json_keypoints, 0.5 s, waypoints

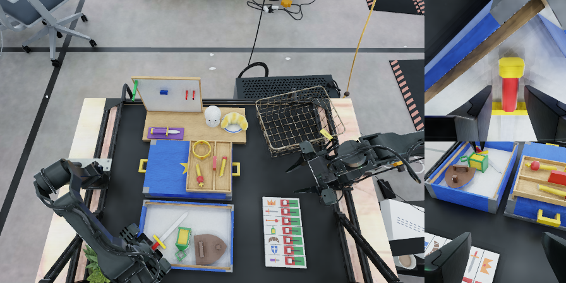R -57 -230 208, -20 80 -56, 97 25 1, 60. L -240 213 37, 17 -17 -97, 68 73 -1, 27. Camera -248 13 910, 42 0 -91, 0 -100 0
{"right": {"points": [-32.5, -326.2, 275.9, -95.4, -239.9, 208.0, -17.8, -220.1, 208.6]}, "left": {"points": [-260.3, 232.4, 153.2, -224.0, 229.6, 36.4, -256.1, 195.4, 36.7]}}

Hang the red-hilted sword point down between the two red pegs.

{"right": {"points": [-32.5, -326.0, 276.0, -95.8, -240.0, 208.0, -17.4, -220.0, 208.5]}, "left": {"points": [-260.3, 232.4, 155.3, -233.1, 219.9, 38.6, -246.8, 205.3, 38.7]}}
